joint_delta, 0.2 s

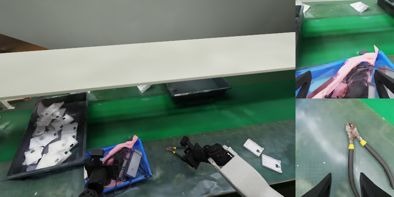R joints -1 -36 28 104 -7 -46 31, 490 -129 61, 36 47 -81, 79 -62 -1, 40. L joints -31 3 3 -126 4 27 1, 441 242 180, 92 -1 -38, -1 -100 0, 89. Torso joints -240. Base. Camera 156 60 808, 71 0 -70, -1 -100 0

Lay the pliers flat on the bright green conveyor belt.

R499499500499500501500501
